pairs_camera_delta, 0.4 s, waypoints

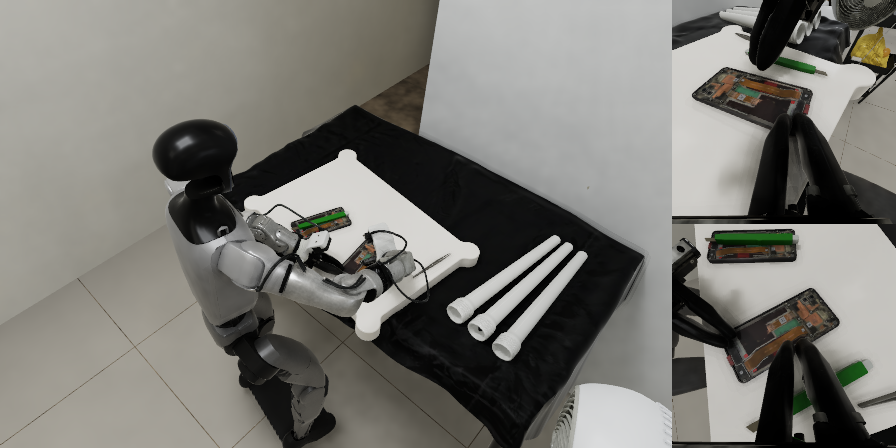R 98 90 1197, -26 3 97, 92 -29 25, 0. L 9 116 1201, 86 47 19, -24 72 -65, 0. Camera 1015, 0 -68 -73

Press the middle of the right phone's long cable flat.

R: position x=-14 y=+6 z=+0 rotation rx=-1.5 ry=-4.7 rz=-5.4 | L: position x=-2 y=+2 z=+3 rotation rx=-0.7 ry=-0.9 rz=+0.6
